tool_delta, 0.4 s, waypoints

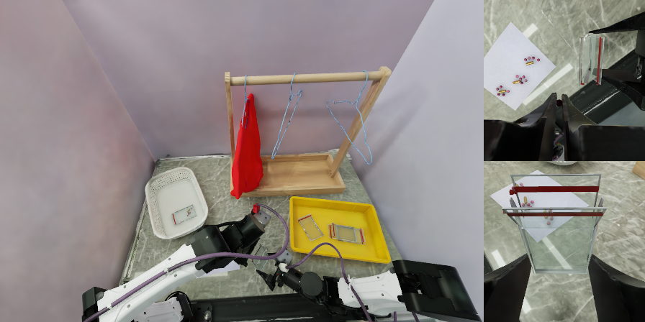R 55 784 193, -80 19 56, 57 -1 82, 66. L -13 670 201, 30 87 40, 80 0 -61, 5. Camera 893, -2 75 66, 100 3 0

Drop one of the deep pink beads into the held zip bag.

R500500500500500500488 L521523507503506496495
